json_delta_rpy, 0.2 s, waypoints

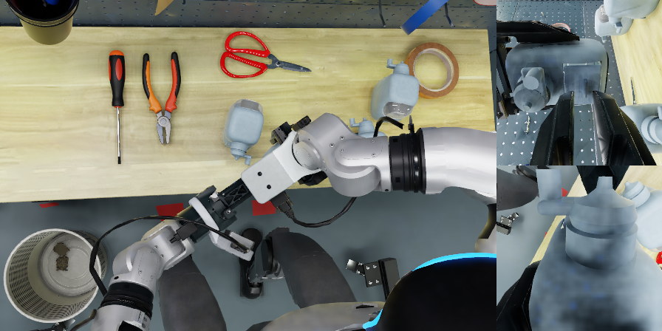R 232 8 154, 0 0 -100, 81 59 0, 60. L 203 52 141, 58 -81 -1, -1 1 -100, 14. Camera 148 202 876, 10 -18 -98, 0 -98 18

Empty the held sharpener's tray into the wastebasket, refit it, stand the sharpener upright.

{"right": {"position": {"x": 0.2, "y": -0.7, "z": 0.7}, "rotation": {"roll": -0.1, "pitch": 0.1, "yaw": 0.2}, "grip": 0.24}, "left": {"position": {"x": 6.0, "y": -8.0, "z": -2.0}, "rotation": {"roll": 0.0, "pitch": 0.3, "yaw": -0.1}, "grip": 0.19}}
